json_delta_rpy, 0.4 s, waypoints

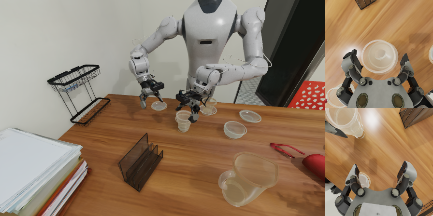R 444 -250 139, 39 42 -82, 74 -67 1, 114. L 468 -73 110, 44 -39 -81, -68 -74 -1, 113. Camera 1023 -32 565, -78 -22 -58, -25 97 -4

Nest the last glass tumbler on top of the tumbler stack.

{"right": {"position": {"x": 0.2, "y": 0.0, "z": -0.1}}, "left": {"position": {"x": -26.1, "y": 22.0, "z": 45.8}, "rotation": {"roll": 0.0, "pitch": 0.0, "yaw": -0.1}, "grip": 0.95}}
